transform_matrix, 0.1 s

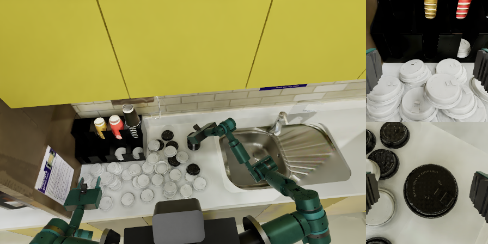R 590 -120 163, 48 32 -81, 54 -84 -1, 80. L 361 461 168, 94 -3 -35, -3 -100 0, 80. Camera -96 -13 1300, 57 -3 -82, -9 -100 -2
right matrix: 0.690 0.538 0.485 0.590 0.433 -0.843 0.319 -0.120 0.580 -0.010 -0.814 0.163; gripper: 0.080
left matrix: 0.350 -0.029 0.936 0.361 -0.014 -1.000 -0.025 0.461 0.937 -0.005 -0.350 0.168; gripper: 0.080

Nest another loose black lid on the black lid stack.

right matrix: 0.694 0.544 0.471 0.579 0.433 -0.838 0.332 -0.118 0.575 -0.027 -0.818 0.158
left matrix: 0.350 -0.030 0.936 0.361 -0.015 -1.000 -0.027 0.461 0.937 -0.004 -0.350 0.168
